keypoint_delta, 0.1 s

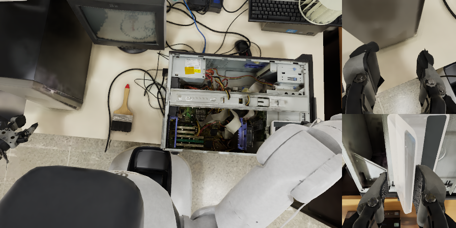R 487 800 24, 0 100 1, 6 -1 100, 30. L -560 820 75, 37 59 72, 90 -1 -45, 45. Camera 1025, 1 99 13, 100 -1 0

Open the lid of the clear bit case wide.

R500499492499500487501500514 L500500500496500502504500498
